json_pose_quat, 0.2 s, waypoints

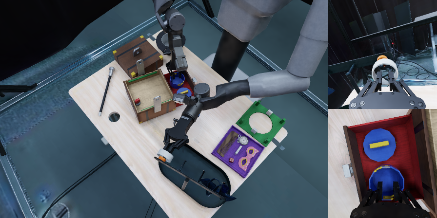R 301 -54 56, 17 29 -94, 87 -49 1, 20. L 578 188 157, 96 29 8, 29 -89 -35, 13. Camera 731 332 879, -30 -33 -90, -74 67 0
{"right": {"position": [0.301, -0.054, 0.056], "rotation": [0.083, -0.850, -0.498, -0.151], "gripper": 0.020}, "left": {"position": [0.578, 0.188, 0.157], "rotation": [0.234, -0.679, 0.023, -0.695], "gripper": 0.013}}

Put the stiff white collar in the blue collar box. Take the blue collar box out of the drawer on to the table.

{"right": {"position": [0.299, -0.053, 0.046], "rotation": [0.089, -0.852, -0.493, -0.149], "gripper": 0.024}, "left": {"position": [0.587, 0.192, 0.156], "rotation": [0.232, -0.677, 0.026, -0.698], "gripper": 0.015}}
